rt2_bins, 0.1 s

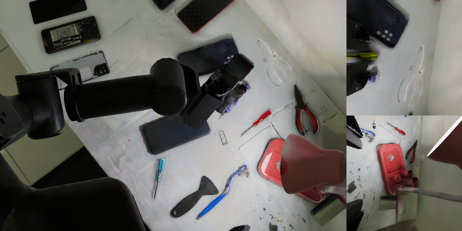R 279 -219 127, 83 14 -54, 16 -99 -1, 82. L 484 123 17, 58 10 -81, 18 -98 0, 20. Camera 203 24 1022, 9 12 -99, 79 -62 0

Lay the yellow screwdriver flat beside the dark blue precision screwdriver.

0 128 128 128 128 128 128 0 128 130 135 128 128 127 193
